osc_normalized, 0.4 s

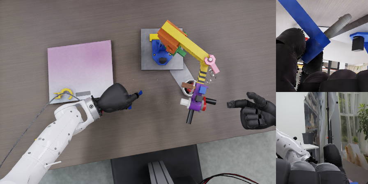R 333 -240 349, 74 50 44, 29 -84 46, 43, tips 1 -114 200, 7 -173 196, -2 -123 118, 10 -123 107, 23 -120 99. L 402 64 106, -33 -63 -70, 78 -61 17, 13, tips -15 129 193, -17 150 191, -27 122 116, -12 121 111, 6 120 104. Camera 347 50 1167, 8 -1 -100, -16 -99 0

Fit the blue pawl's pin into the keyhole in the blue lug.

[0.000, 0.000, 0.000, 0.000, 0.000, 0.000, 0.03, 0.000, 0.000, 0.000, 0.000, 0.000, 0.000, 0.000, 0.000, 0.000, 0.000, 0.000, 0.000, 0.000, 0.000, 0.000, -0.072, -0.083, 0.347, -0.056, -0.455, 0.067, 1.00, 0.000, 0.000, 0.000, 0.000, 0.000, 0.000, 0.000, 0.000, 0.000, 0.000, 0.000, 0.000, 0.000, 0.000, 0.000]
